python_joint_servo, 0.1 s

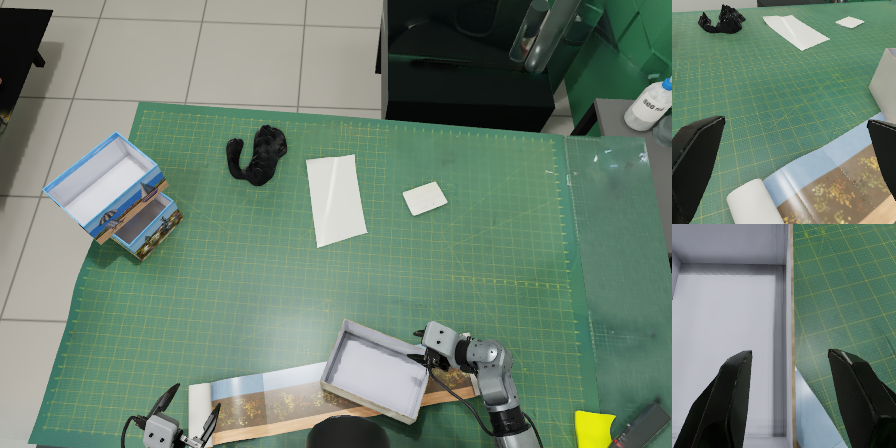R joints -39 -51 10 -3 17 32 73, 300 -124 112, 21 73 -65, 96 -29 -1, 41. L joints 11 18 80 -41 -23 49 -83, 153 287 173, 91 -33 -25, -34 -94 2, 82. Camera 52 38 1151, 44 2 -90, 8 -100 2
right.servo_j([-0.683, -0.899, 0.169, -0.061, 0.300, 0.564, 1.266])
right.gripper.move(0.041)
left.servo_j([0.200, 0.313, 1.389, -0.713, -0.407, 0.858, -1.448])
left.gripper.move(0.082)

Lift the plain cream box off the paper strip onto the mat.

right.servo_j([-0.672, -0.871, 0.196, -0.042, 0.278, 0.540, 1.243])
